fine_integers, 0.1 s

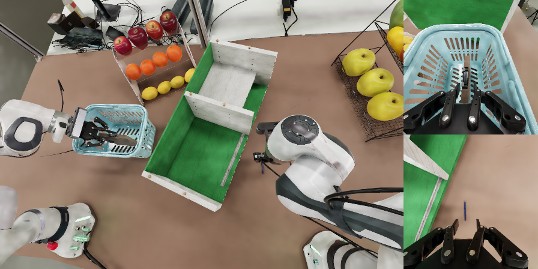R 303 -320 107, 0 -1 -100, 10 -99 1, 51. L 369 370 128, -1 -58 -81, -100 1 0, 40. Camera 156 -193 845, 31 19 -93, 9 -98 -17
30316,-31965,10717,31309,1564,29,5070,36949,36969,12812,18512,-18746,5977,4046

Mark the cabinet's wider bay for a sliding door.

30316,-31967,10710,31319,1570,42,5000,35022,37064,13705,18486,-17679,4381,3974
